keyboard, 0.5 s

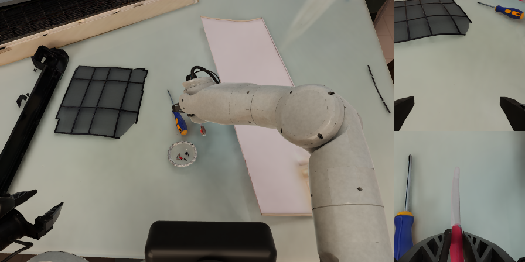R -2 793 590, -8 83 55, 97 -7 23, 10. L -379 748 259, 35 57 74, 91 -3 -41, 80. Camera 852, 0 85 53, 100 -1 0

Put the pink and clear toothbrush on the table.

R> f31 s1 x10
